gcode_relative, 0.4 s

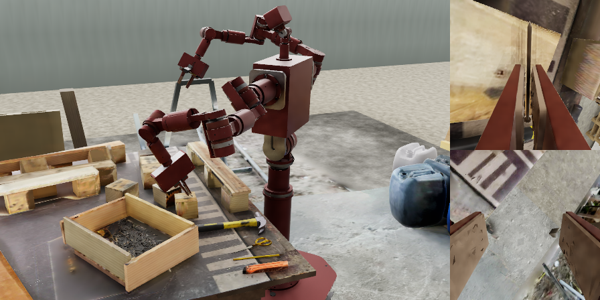R 570 -87 322, 32 42 -85, 94 -4 34, 46. L 129 588 95, -26 -42 -87, -45 -74 50, 3. Base. Camera -736 1911 830, 44 -83 -34, -88 -47 0

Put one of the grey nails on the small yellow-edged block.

T1 G91 G1 X0.0 Y0.0 Z0.0 A0.0 B0.0 C0.0 S44.9
T2 G91 G1 X0.2 Y0.3 Z-3.2 A0.0 B0.0 C0.0 S0.0
